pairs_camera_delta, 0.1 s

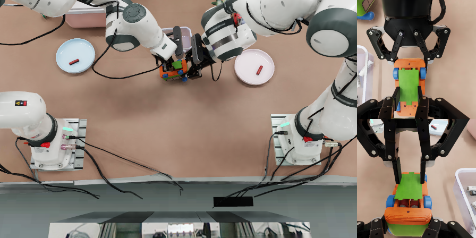R 17 -224 1081, -72 25 65, -9 -96 28, 61. L -30 -236 1034, 30 22 93, 7 96 -26, 34. Camera 1030, -1 -28 -96

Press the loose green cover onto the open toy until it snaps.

R: position x=+0 y=+0 z=+0 grip=-40 | L: position x=+3 y=+1 z=+5 rotation rx=-0.4 ry=+0.2 rz=+0.0 grip=-34
